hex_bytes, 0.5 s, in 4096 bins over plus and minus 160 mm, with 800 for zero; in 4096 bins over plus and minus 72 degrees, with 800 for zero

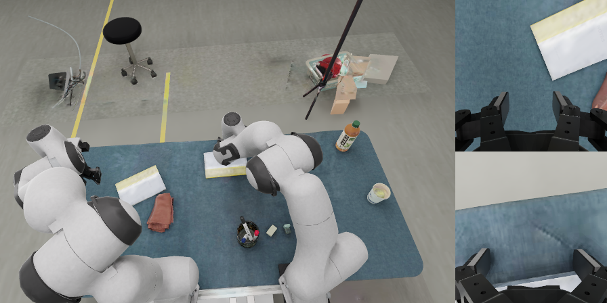R -2 1184 745, -1 98 21, 100 2 -7, 84. L -555 958 451, 1 100 0, 99 0 10, 45. Camera 1192, -2 85 52, 100 2 0

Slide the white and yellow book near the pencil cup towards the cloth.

4B69BB77C7A27EC99E03080080080080080080076B
